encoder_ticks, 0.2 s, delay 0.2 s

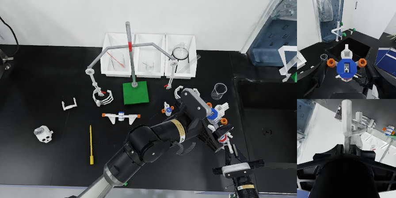R joints -11 82 -17 -20 -48 -14, 349 -300 148, 97 8 -21, -16 89 -42, 8. L joints -46 122 -134 -25 40 11, 379 -181 365, 46 -83 -31, -84 -52 17, 71. Camera 170 -13 839, 47 2 -88, 4 -100 0
1925,2982,1852,1825,1501,1892,8,1523,3433,518,1769,2503,2176,71

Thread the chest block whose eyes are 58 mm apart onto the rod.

1914,2985,1851,1810,1499,1898,0,1519,3437,542,1761,2479,2186,30
